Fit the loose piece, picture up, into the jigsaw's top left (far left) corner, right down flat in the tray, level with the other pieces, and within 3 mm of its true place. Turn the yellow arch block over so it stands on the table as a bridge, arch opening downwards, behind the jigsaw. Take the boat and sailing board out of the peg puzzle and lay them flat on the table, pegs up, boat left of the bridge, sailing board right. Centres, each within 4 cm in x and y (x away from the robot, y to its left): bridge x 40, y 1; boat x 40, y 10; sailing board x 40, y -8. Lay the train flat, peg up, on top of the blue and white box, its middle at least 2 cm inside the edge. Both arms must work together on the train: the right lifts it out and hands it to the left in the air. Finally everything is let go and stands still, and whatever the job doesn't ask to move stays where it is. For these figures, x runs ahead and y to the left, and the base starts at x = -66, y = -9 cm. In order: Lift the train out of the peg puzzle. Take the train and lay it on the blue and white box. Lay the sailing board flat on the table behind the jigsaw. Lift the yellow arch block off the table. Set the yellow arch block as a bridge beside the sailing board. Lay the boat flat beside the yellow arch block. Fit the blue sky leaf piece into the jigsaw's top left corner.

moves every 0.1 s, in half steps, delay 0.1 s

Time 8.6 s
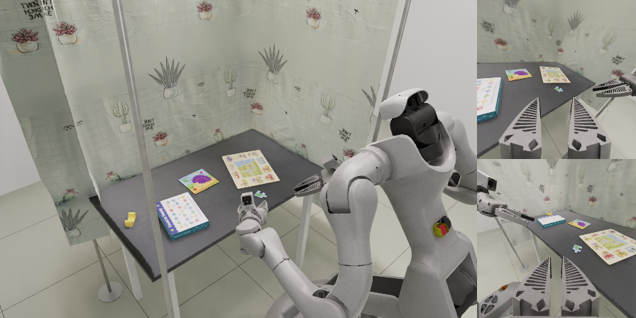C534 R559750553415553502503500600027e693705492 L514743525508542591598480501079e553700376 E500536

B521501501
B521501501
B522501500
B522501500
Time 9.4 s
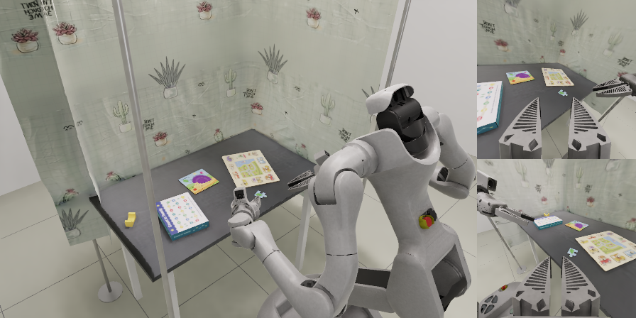C534 R553750560415553502503500600027e686705499 L508743533508542591598480501079e546700383 E500536

B521501500
B521501500
B521501500
B522501501
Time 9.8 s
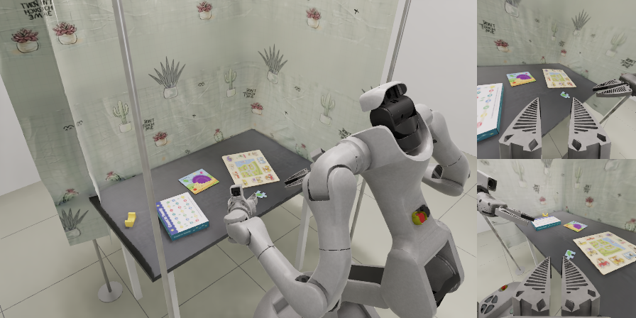C534 R550750564415553502503500600027e683705503 L505743536508542591598480501079e543700387 E500536

B522501501
B522501500
B522502500
B522502501
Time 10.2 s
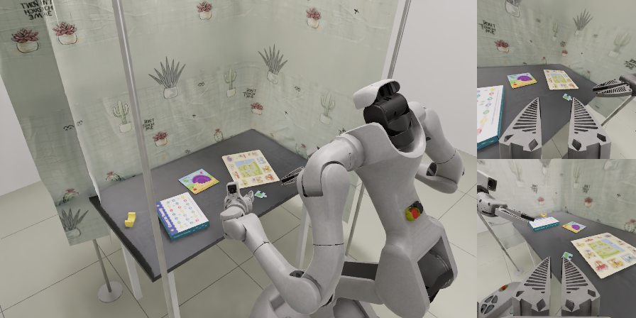C534 R547750568415553502503500600027e680705507 L502743540508542591598480501079e540700391 E500536

B521502501
B521502501
B521502501
B521502501
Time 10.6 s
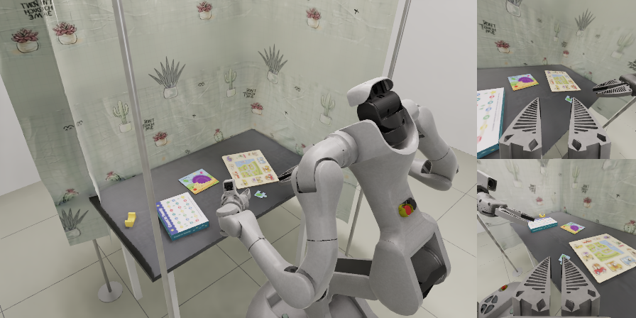C534 R543750571415553502503500600027e677705511 L498743544507542591598480501079e537700394 E500536

B522502501
B522502501
B522501501
B522501500
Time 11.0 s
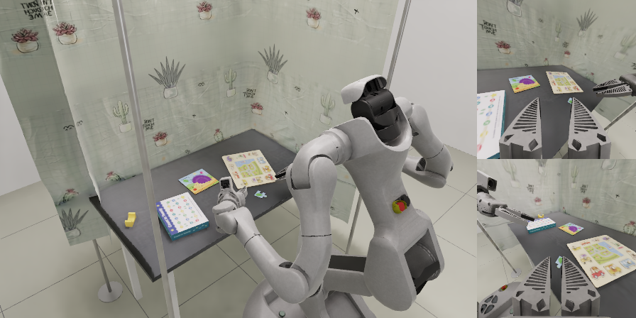C534 R540750574415553502502500600027e674705514 L495743547507542591598480501079e534700398 E500536

B522501500
B521502501
B521502501
B521502501
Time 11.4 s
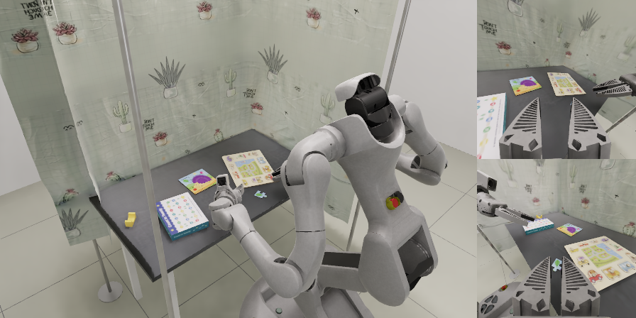C534 R537750578415553502502500600027e671705518 L492743551507542591598480501079e531700401 E500536

B521502501
B522502501
B522502501
B522502501
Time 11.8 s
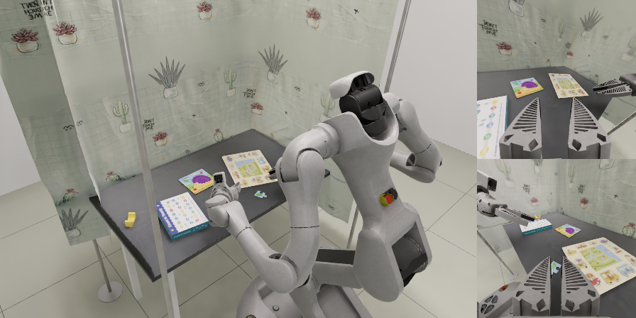C534 R533750582415553502502500600027e667705522 L489743555507542591598480501079e527700405 E500536

B522502501
B522502500
B522502500
B521502501
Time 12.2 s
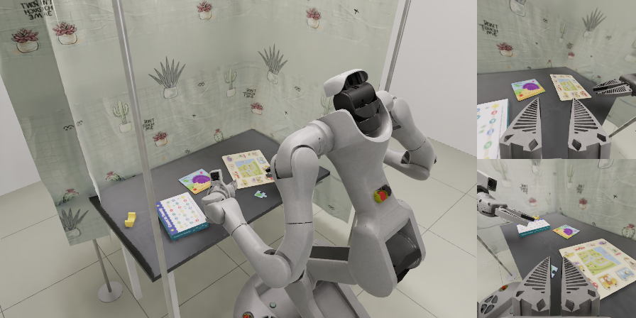C534 R530750585415553502502500600027e664705525 L486743558507542591598480501079e525700409 E500536

B521501501
B521501501
B521501501
B522502501
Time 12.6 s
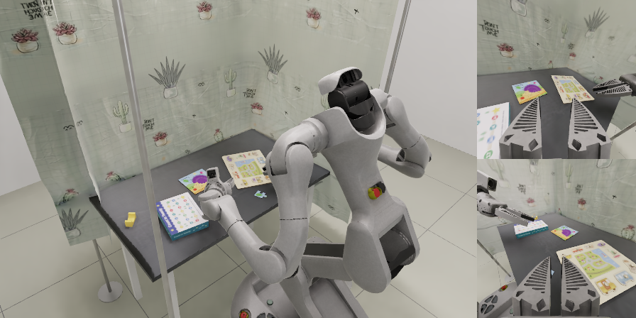C534 R527750589415553502502500600027e661705529 L482743562507542591598480502079e521700413 E500536

B522502500
B522502501
B522502501
B522502501
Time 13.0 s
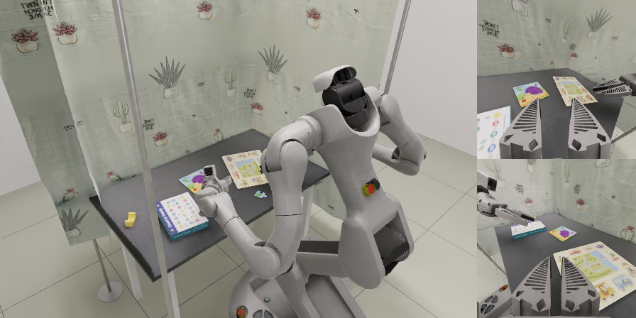C534 R524750593415553502502500600027e657705533 L479743566507542591598480502079e518700416 E500536

B521502501
B521502501
B521502501
B521502501
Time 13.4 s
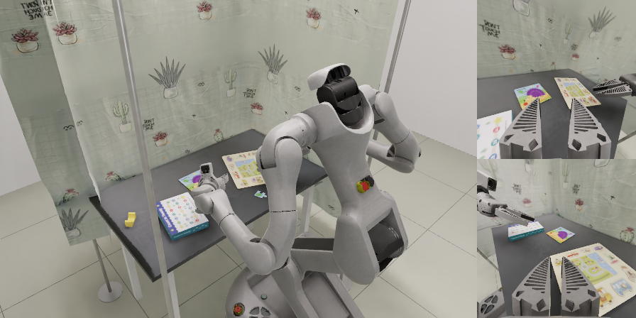C534 R521750596415553502502500600027e654705537 L476743569507542591598480502079e515700419 E500536

B522502501
B522502501
B522502501
B522501500
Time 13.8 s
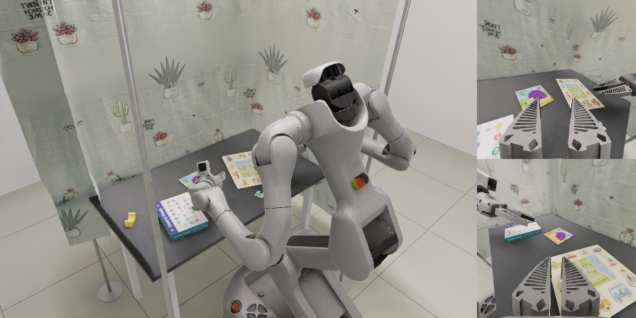C534 R517750600415553502502500600027e651705541 L472743573507542591598480502079e512700424 E500536

B522501500
B522502501
B521502501
B521502501
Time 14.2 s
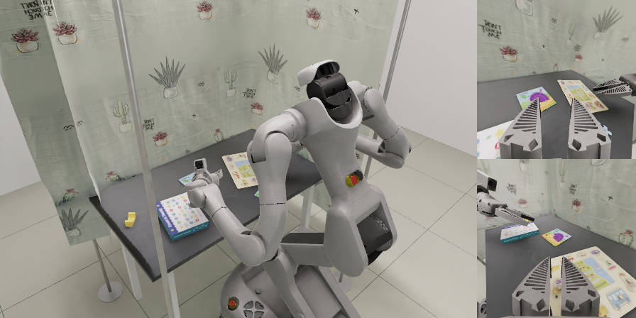C534 R514750604415553502502500600027e648705545 L469743576507542591598480502079e508700427 E500536

B521502501
B521502501
B522502501
B522502501
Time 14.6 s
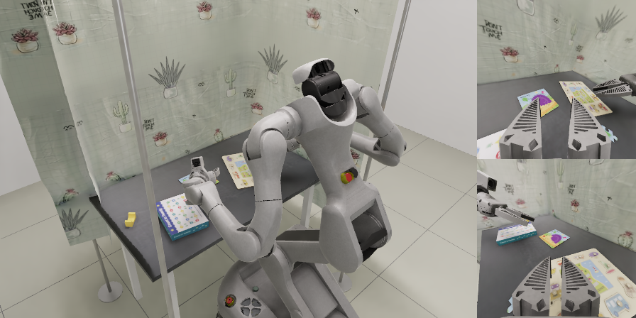C534 R510750608415553501502500600027e644705548 L466743580507542591598480502079e505700431 E500536

B522502500
B517501500
B512501500
B507501500
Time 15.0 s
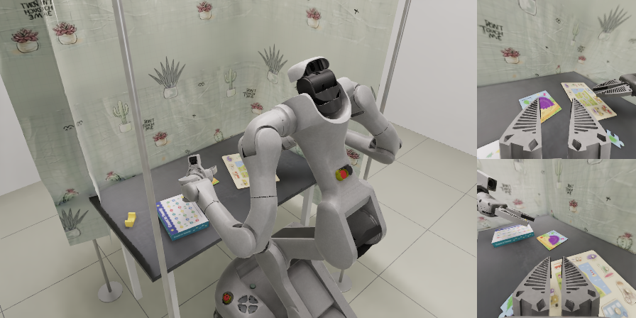C534 R507750611415553501502500600027e642705551 L463743583507542591598480502079e503700434 E500536

hold
hold
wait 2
L493496505502502504500e492500503
L480482514504508517500e476500506
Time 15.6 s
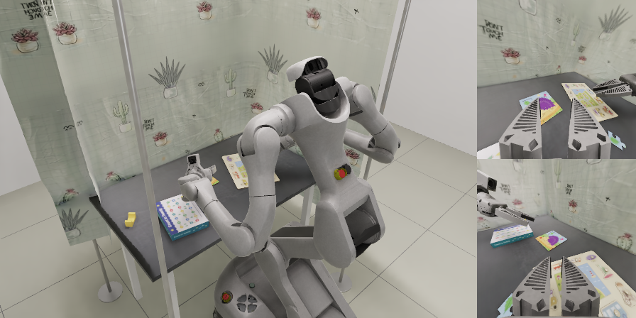C534 R507750611415553501502500600027e641705552 L462743584507542591598480502079e501700435 E500536

L462464528508514533500e460498510
L455448540511520546500e444494516
L457438544512526557500e433490519
L462436544509532566500e428484520
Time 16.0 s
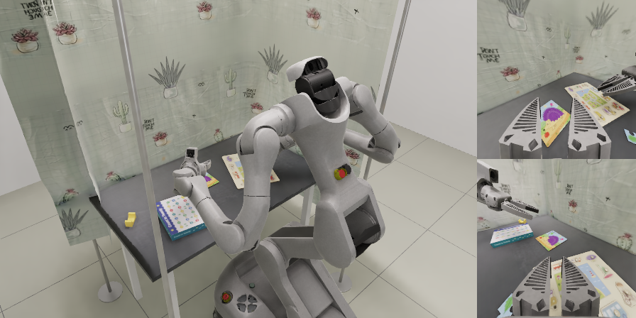C534 R507750611415553501502500600027e641705552 L454733591507538592599511488079e491699437 E500536

L475442539507536569500e426478521
L482452530505538568500e429474521
L490468521502536562500e436472519
L492482512497532556500e446472517
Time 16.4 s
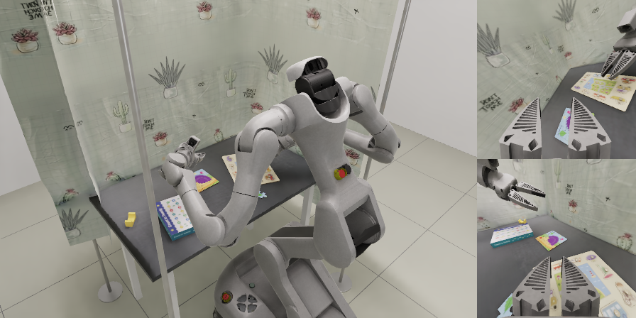C534 R507750611415553501502500600027e641705552 L451724597513539591577553466079e479695441 E500536

L493494505496526544500e457478513
L495498503498516527500e474486509
L497502500499506510500e489494504
hold
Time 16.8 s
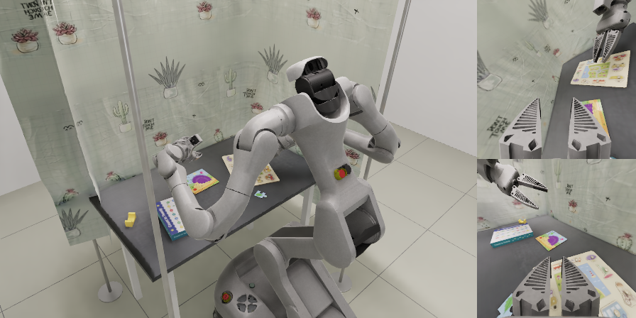C534 R507750611415553501502500600027e641705552 L450723597516544589561567456079e472691443 E500536

L500504500
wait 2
R497508503e490506499
R490528515501500496500e464522493
R476552522502500491500e431538488
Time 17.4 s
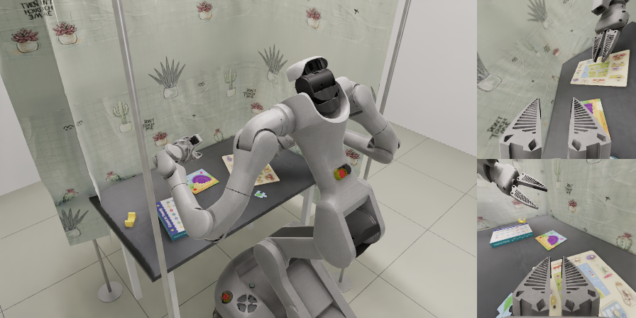C534 R507752612416554501502500600027e639706552 L450723597516544588560567456079e472691443 E500536

R459560520499500492500e405546485
R447556513497500492500e397542485
R443542502495498493500e404532489
R456522496e434518494
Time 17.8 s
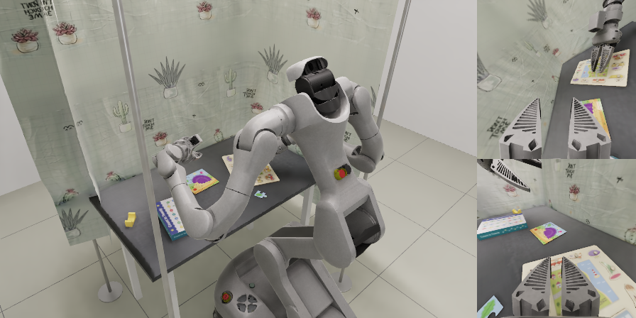C534 R499765615420561500500500600027e622714549 L450723597516544588560567456079e472691443 E500536

R477506499e471506497
R493502499
R497502497
R498502496
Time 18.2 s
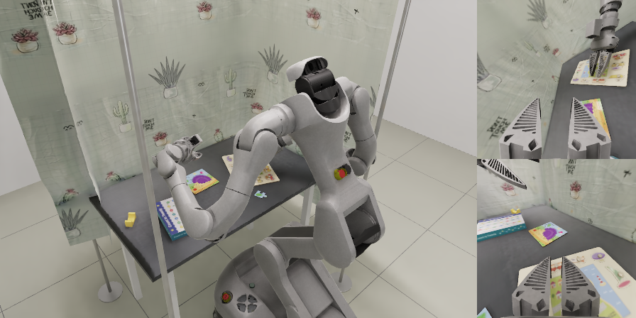C534 R496765615420560500500501600027e616716549 L450723597516544588560567456079e472691443 E500536

R498504496
hold
hold
hold
hold
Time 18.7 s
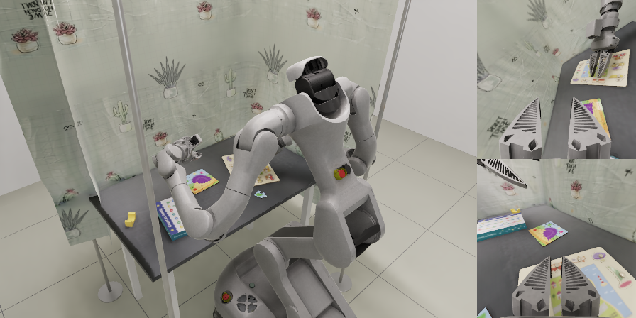C534 R496766615420560500500501600027e616716548 L450723597516544588560567456079e472691443 E500536

R497510500
R494522500
R495520503
R495516503
R495518503
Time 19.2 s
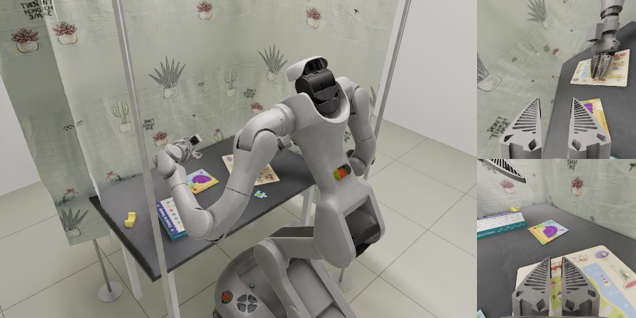C534 R495769614420560499500501600027e615716548 L450723597516544588560567456079e472691443 E500536

R495518503
R495516503
R495508503
R497502503
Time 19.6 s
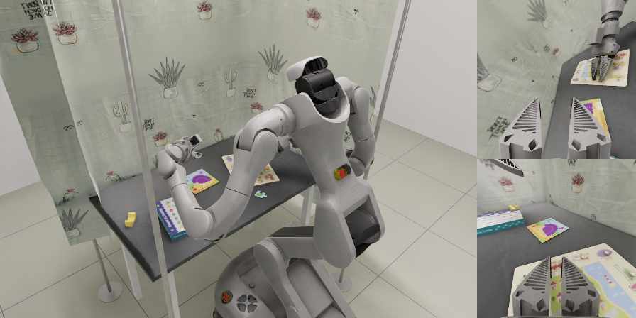C534 R494773615420560499500501600027e614716548 L450723597516544588560567456079e472691443 E500536

R500500503501500498473
R500500503501500498473
R502500501501502498491
R502500501500502500492
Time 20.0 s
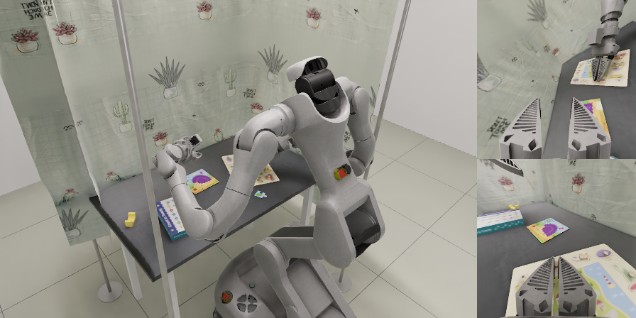C534 R493772615420561500500500600009e614716549 L450723597516544588560567456079e472691443 E500536

R503502500500500500492
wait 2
R500492500
R500484500
R500468500
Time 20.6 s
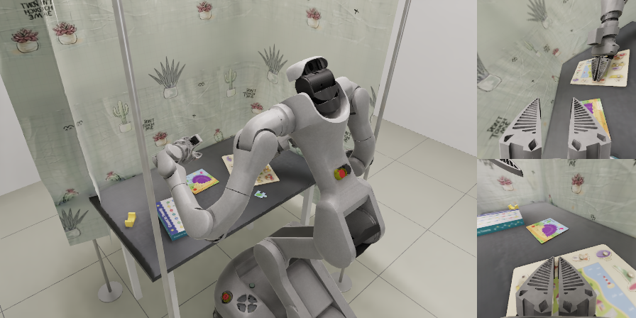C534 R493771615420561500500500600009e614716549 L450723597516544588560567456079e472691443 E500536

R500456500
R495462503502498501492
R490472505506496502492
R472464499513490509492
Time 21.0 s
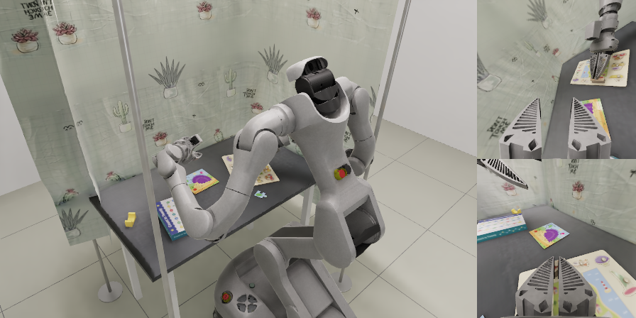C534 R493765614420560499498499600009e615716550 L450723597516544588560567456079e472691443 E500536

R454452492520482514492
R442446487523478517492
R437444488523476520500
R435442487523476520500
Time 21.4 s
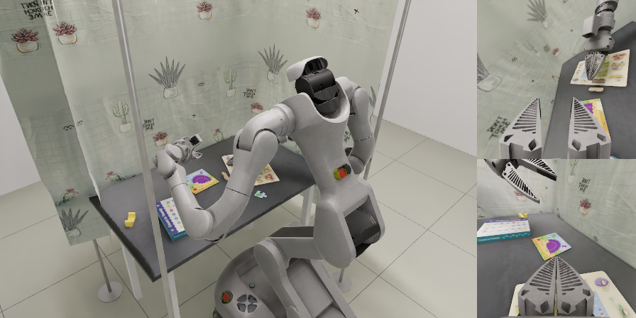C534 R482755611414551495485484598000e614716553 L450723597516544588560567456079e472691443 E500536

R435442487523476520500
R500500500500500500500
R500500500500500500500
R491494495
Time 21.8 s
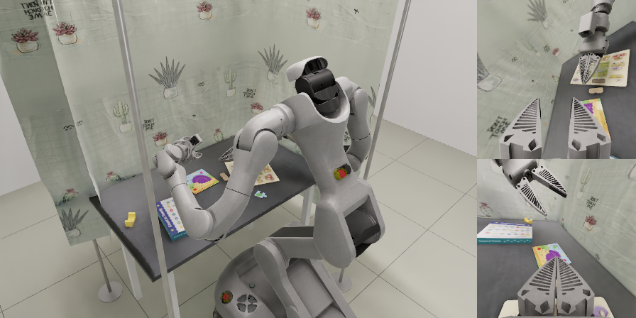C534 R478751610412547492479478595000e612717556 L450723597516544588560567456079e472691443 E500536

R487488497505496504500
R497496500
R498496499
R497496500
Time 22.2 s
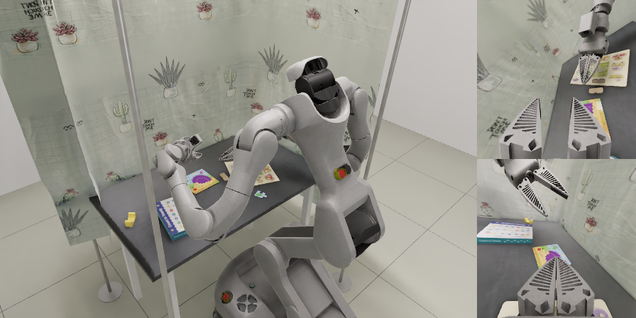C534 R476750610412546492478476595000e612717557 L450723597516544588560567456079e472691443 E500536

R497498500
R498498499500500500540 L500500500500500500466
R498498499500500500540 L500500500500500500466
R498498499500500500534 L500500500500500500484
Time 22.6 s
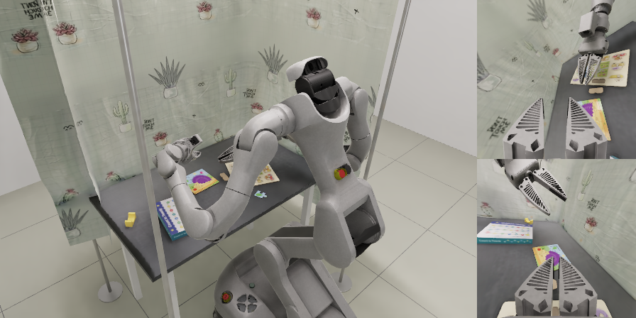C534 R476750609412546491478475594035e612717557 L450723597516544588560567456041e472691443 E500536

R500500500500500500513
R500500500500500500505
hold
hold
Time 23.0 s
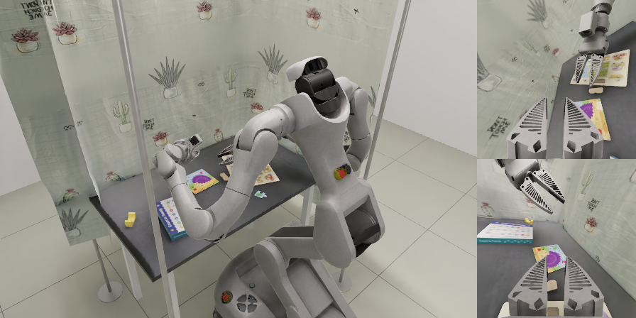C534 R476750609412546491478475594046e612717557 L450723597516544588560567456045e473692443 E500536

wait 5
L503500500500500497500e500500500
L510498503503498487500e507506501
L520496507508494472500e517516502
L528496511510490458500e527524502
L534494513512488447500e536530504
L535492514513484435500e544536504
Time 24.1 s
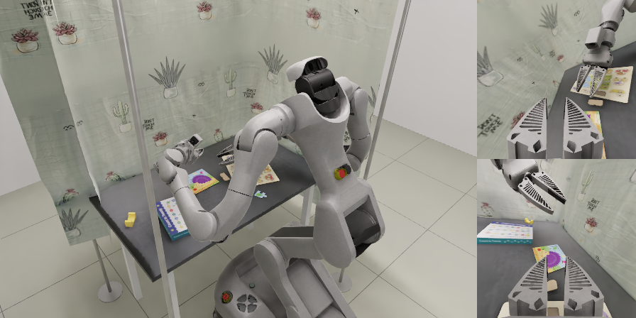C534 R476750609412546491478475594046e612717557 L456721600521533592577552464045e477695444 E500536

L532492515514482425500e553538506
L529494512514482420500e560540507
L525494511516482414500e566538509
L523498510517482409500e573538510
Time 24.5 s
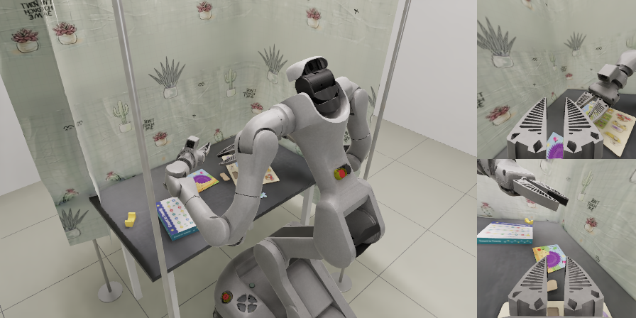C534 R476750609412546491478475594046e612717557 L462718603522509597597505478045e488703445 E500536

L520502507516482408500e577534511
L517502504514484407500e579530512
L516506503516486408500e579526515
L514506502517488409500e579522518
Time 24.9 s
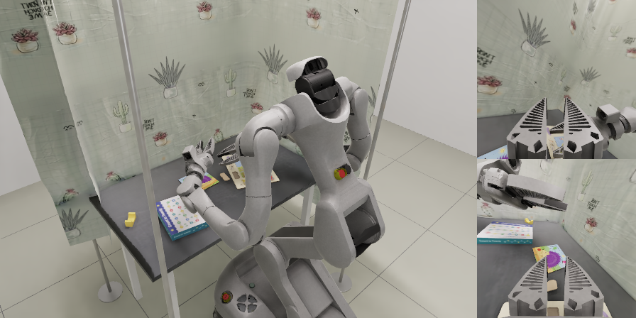C534 R476750609412546491478475594046e612717557 L464717604511489599587452485045e501708448 E500536

L513506500519490413500e577516518
L513506498518492421500e574512518
L510504498518492426500e568508516
L508500497518494433500e561504515
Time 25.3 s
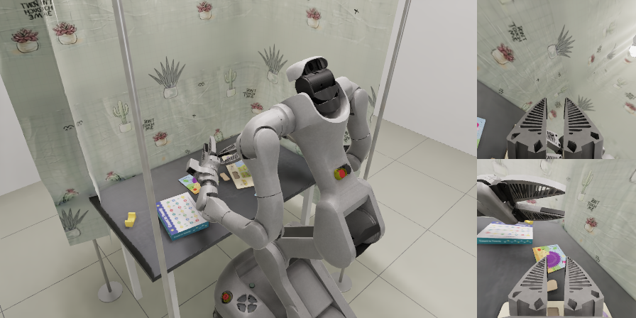C534 R476750609412546491478475594046e612717557 L466718603490474596541411480045e516711452 E500536

L507500495516496445500e552502516
L507498495514496456500e544500514
L505498497512498468500e531500510
L503500497508500481500e518500507
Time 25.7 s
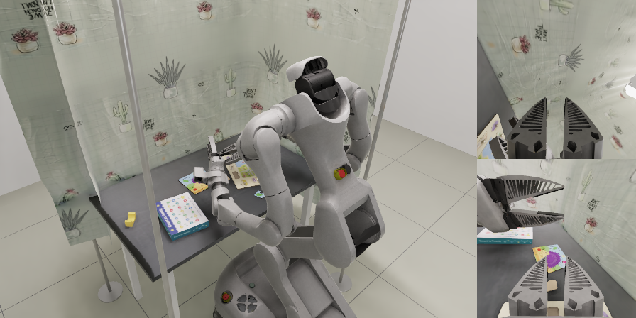C534 R476750609412546491478475594046e612717557 L467718603479470593513405472045e524712454 E500536

L501498498505500491500e507500504
L498494499
L498494499
L498494499
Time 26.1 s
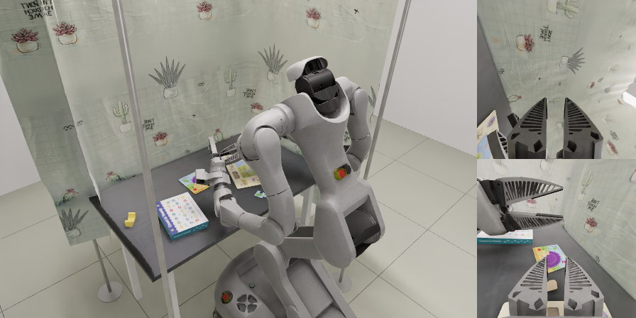C534 R476750609412546491478475594046e612717557 L467719603478469593510405471045e526712455 E500536

L498494499
L498496499
hold
hold
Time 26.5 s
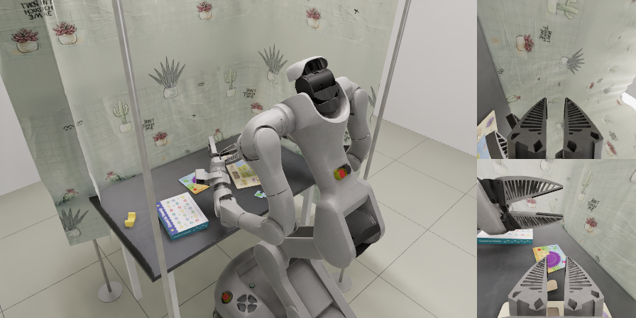C534 R476750609412546491478475594046e612717556 L467718602477469592509405470045e526712455 E500536

B501506501
B501511501
B501515501
B501519501
B501520501
B501520501
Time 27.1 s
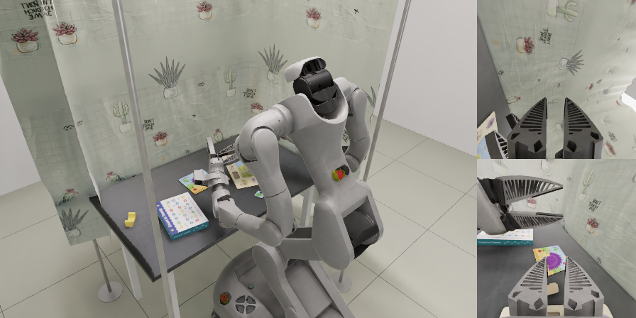C534 R473750607412546491478475594046e610717554 L465718600477468592509405470045e523712453 E500536

B501520501
B501520501
B501520501
B500520501
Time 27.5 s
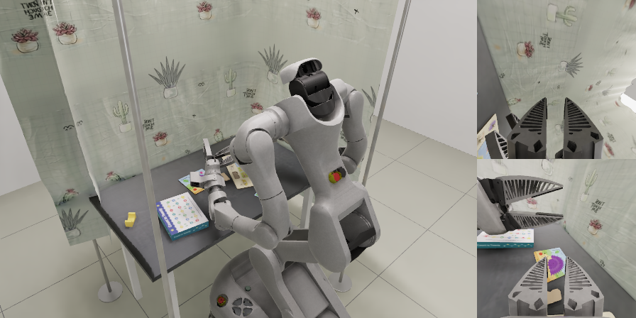C534 R470750605412546491478475594046e607717552 L461718598477468592509405470045e520712450 E500536

B500520501
B500520501
B500520501
B500516501
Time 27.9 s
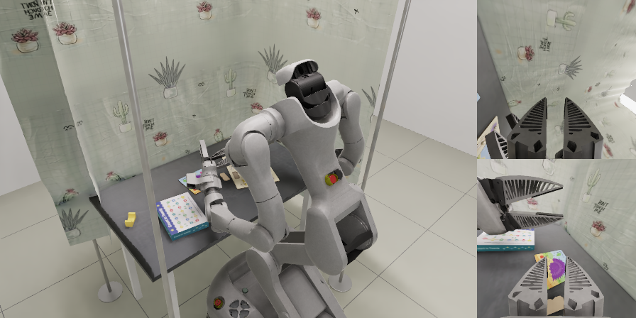C534 R467750602412546491478475594046e603717549 L458718595477468592509405470045e517712447 E500536

B500511501
B500507501
hold
hold
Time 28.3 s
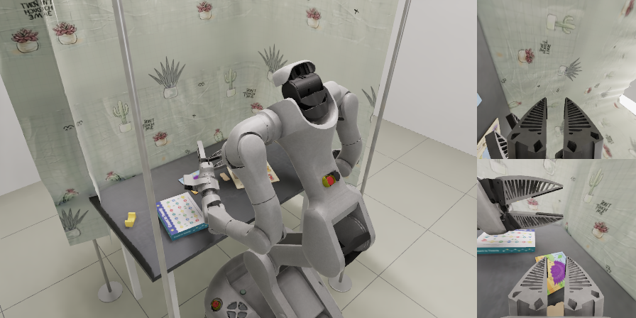C534 R465750600412546491478475594046e601717547 L456718593477468592509405470045e515712445 E500536

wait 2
R497498503e498500499
R490496505497504503500e498500496
R483494507498510506500e499500489
R477492509495516509500e499500483
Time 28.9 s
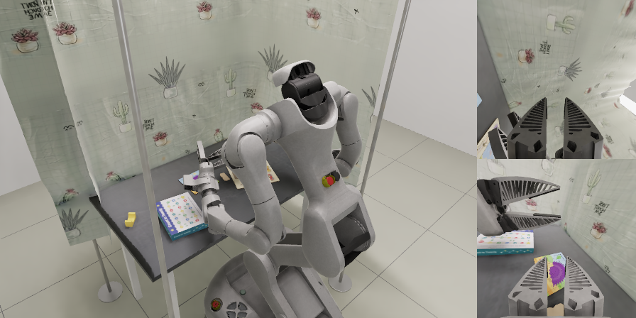C534 R463748601410544494482475595046e601717546 L456718593477468592509405470045e515712445 E500536

R474490512494520510500e498500477
R472490518492522512500e495500475
R472490520490526512500e495500472
R475496526488530511500e495498469
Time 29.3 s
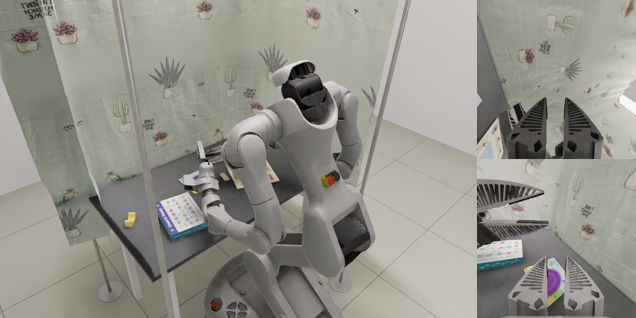C534 R457746605407537505497478598046e600717543 L456718593477468592509405470045e515712445 E500536

R481500528488534511500e495498464
R489504531487536509500e494496461
R499514528486538507500e494496461
R509520529485540505500e496494459
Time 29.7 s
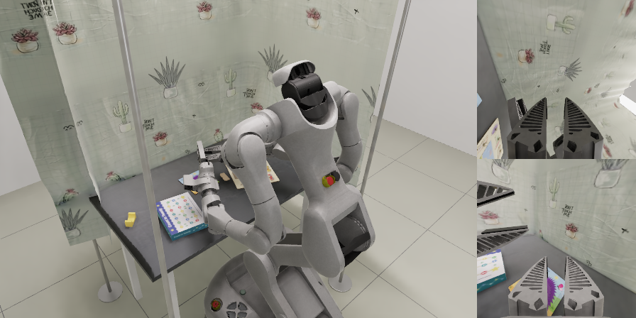C534 R454745613409531526523486596046e599716536 L456718593477468592509405470045e515712445 E500536

R517526526485540503500e496492459
R527532521484540500500e494492461
R535538514484538500500e494490461
R543542508484538497500e494490461
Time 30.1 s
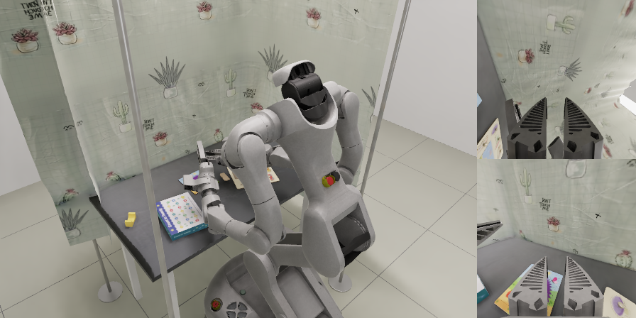C534 R459751619421534551553497585046e598715528 L456718593477468592509405470045e515712445 E500536

R547546501485536493500e495490464
R549544492487534491500e495490466
R552542489488530492500e496490468
R551540484488526492500e496490470
